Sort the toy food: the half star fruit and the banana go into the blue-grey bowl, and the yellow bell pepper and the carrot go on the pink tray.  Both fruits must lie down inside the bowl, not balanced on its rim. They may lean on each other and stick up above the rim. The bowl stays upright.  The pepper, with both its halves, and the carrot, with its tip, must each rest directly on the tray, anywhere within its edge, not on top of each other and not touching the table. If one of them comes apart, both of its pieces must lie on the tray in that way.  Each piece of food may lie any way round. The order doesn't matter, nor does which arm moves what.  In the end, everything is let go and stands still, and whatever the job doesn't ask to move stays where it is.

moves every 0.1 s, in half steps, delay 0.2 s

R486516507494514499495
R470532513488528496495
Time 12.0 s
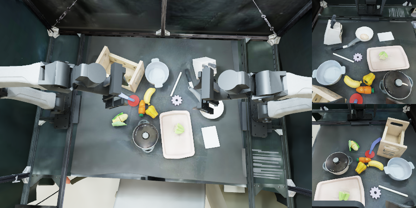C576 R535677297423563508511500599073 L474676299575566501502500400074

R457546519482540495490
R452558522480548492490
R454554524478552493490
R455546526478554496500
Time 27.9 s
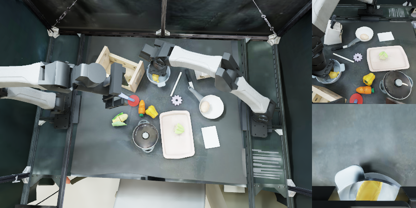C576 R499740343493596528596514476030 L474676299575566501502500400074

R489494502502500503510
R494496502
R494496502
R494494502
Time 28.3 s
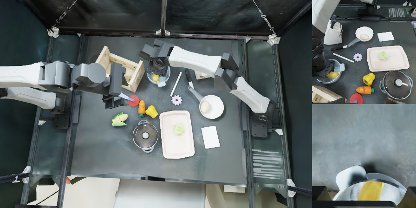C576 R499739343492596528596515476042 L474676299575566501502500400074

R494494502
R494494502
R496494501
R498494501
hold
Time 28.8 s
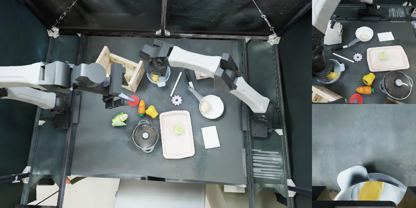C576 R498739343491595528596516476042 L474676299575566501502500400074

hold
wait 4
R504484499 L522518490499502503500
R506470498501500502500 L544536480502506506500
R504466499 L547540480502506506500
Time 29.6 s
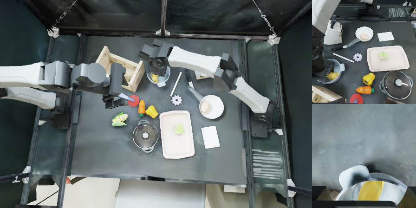C576 R498739343491595529596516476042 L474676299575566501502500400074

R507448500503502505500 L557546474501506509500
R509430499503502508500 L561542473502506506500
R509412499505504511500 L572542471502508503500
R507420500505504511500 L556530479
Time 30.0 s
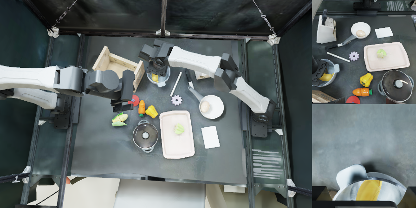C576 R499738343492596528596515476042 L481685295571571499498500400074

R510412500505508511500 L556530479501506502500
R516410499504510507500 L562530477502506503500
R524402496503514505500 L575540468502510503500
R519416497503512505500 L557536474502508503500
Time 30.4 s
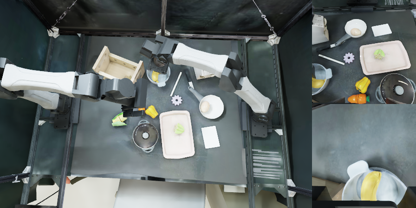C576 R499728343489594531595520474042 L490691292568573497495500400074

R521406513504512509511 L551540475502508506500
R526402528505514511511 L555538475502508506500
R534398540505516511505 L571544469502510506500
R530412538507514510500 L551540475502508506500
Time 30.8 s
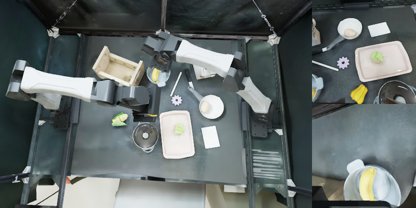C576 R502720343490594532593520470054 L499697288565576495491501400074

R537420552507516510511 L547546473503510508500
R542430559506516508511 L550546471501510509500
R546430565506516508505 L566550465501512509500
R537438552506512508500 L544546473501510509500
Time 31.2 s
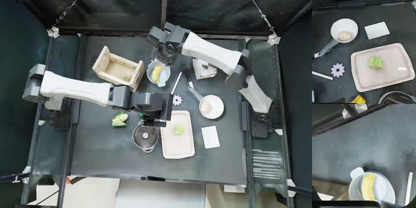C576 R506712350490593534591523464065 L508704284563578494488502401074

R540444555506512508511 L536556471501510512500
R541448557507510510511 L538558470500512514500
R543446567507512510505 L557560464500512514500
R536450553507508510500 L540552470502510513500
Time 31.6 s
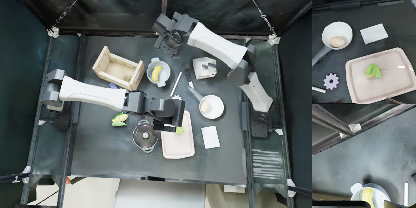C576 R511709359492593536587524457075 L517710281561579492484502401074

R536460557507508510500 L530560470501510516500
R536468560507508510500 L528564469501512519500
R539474568508508512500 L544570465501512519500
R529476553508506512500 L528564474501510516500
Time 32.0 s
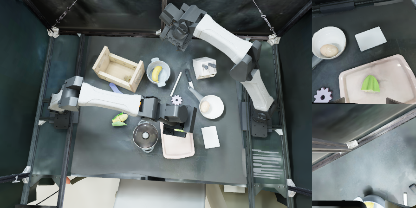C576 R517707369493592538583526451072 L526716276558581490480502402074

R531484556508506512500 L498552482502508518500
R528490559509506513500 L476538492501506516500
R529492565509508513500 L482522495501504512500
R520486551509504513500 L489518495500504507500
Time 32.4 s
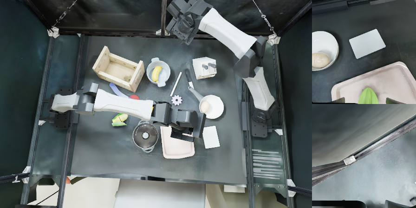C576 R523710378495592539579527446072 L531722274554583489477502403074

R518484548509504513500 L489516495500504507500
R512486540508502512500 L492516496500502507500
R511486534505500511500 L494514494
R509484530507500510500 L495514496
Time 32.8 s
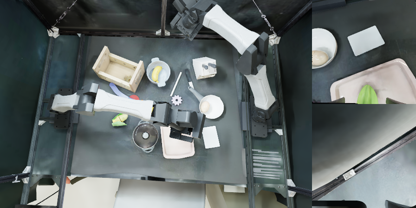C576 R528713386496591541576530442072 L530722273553584488476502403074

R510488529506500508500 L496510498
R508492523506500508500 L497506499
R508496519503500508500
R508498516502500506500
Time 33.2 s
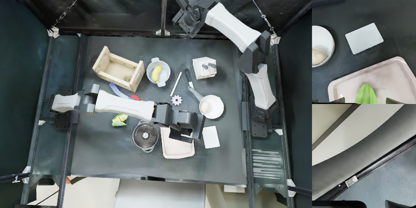C576 R529712390494590544574533441072 L530724273551585488475501403074

R510492518502500506500
R508492519503500508500
R505494514502498506500
R502494511502496506500
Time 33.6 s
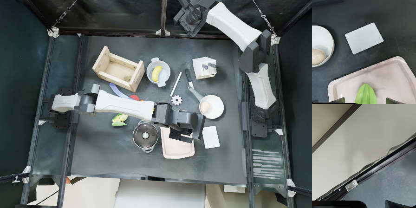C576 R531713392494590544573534440072 L530724273551585488475501403074

R501496504
R499496503
R501496502
R501496502
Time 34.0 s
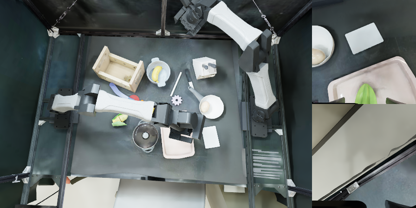C576 R531713393493589544572535440072 L530724273551585488475501403074

R503494501
R501488502
R501486502
R498482501
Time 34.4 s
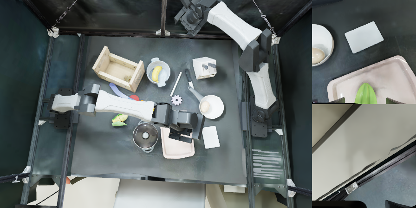C576 R531715393493590543573534441072 L529724273551585488475501403074

R498482501
R498486501
R500492500
hold
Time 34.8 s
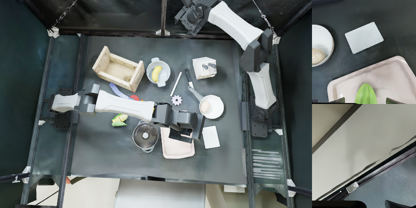C576 R531713393491589544573536442072 L530724273551585488475501403074

hold
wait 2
L496524498501504502500
L492546496501506504500
L492548496502506506500
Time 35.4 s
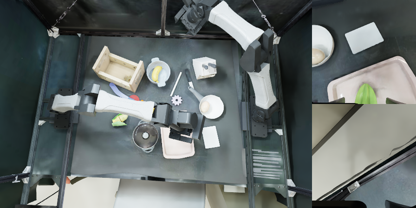C576 R531712393491589544573536442072 L530724273551585488475501403074

L497544495502506506500
L503536493499506503500
L504532492499504503500
L504520492
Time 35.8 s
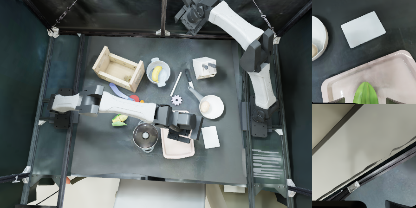C576 R531712393491589544573536442072 L528733273547587488474501403074

L503518493
L503514493
L506514494500504500500
L503514493
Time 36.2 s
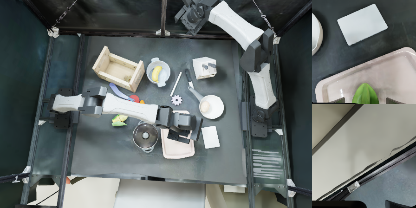C576 R531712393491589544573536442072 L528737273546588488474501403074

L503518493499504503500
L506514494
L507508493
L507500493499502498495
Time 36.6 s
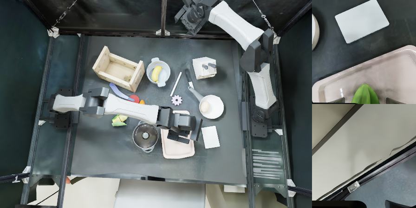C576 R531712393491589544573536442072 L527740273544589489474501404074

L507500493499502498495
L508500494499502498490
L507500496500502500490
L507500496500502500495
